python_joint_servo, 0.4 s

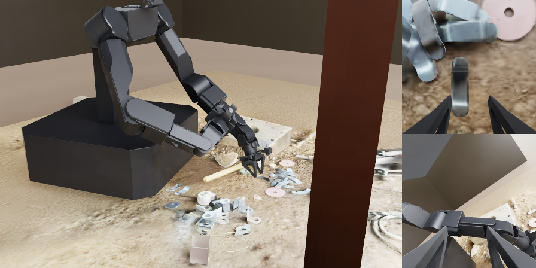R joints -35 27 58 -54 -100 73 25, 428 -59 361, 3 97 24, 77 13 -62, 50. L joints 32 -4 -33 29 21 -6 -31, 511 139 30, 40 -15 -91, -33 -94 2, 47. Camera 937 -1648 878, -34 88 -34, 93 36 0
right.servo_j([-0.610, 0.475, 1.006, -0.938, -1.750, 1.275, 0.444])
right.gripper.move(0.050)
left.servo_j([0.554, -0.073, -0.585, 0.501, 0.370, -0.109, -0.545])
left.gripper.move(0.047)

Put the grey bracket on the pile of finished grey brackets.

left.servo_j([0.375, -0.217, -0.528, 1.060, 0.385, -0.022, -0.851])
left.gripper.move(0.048)
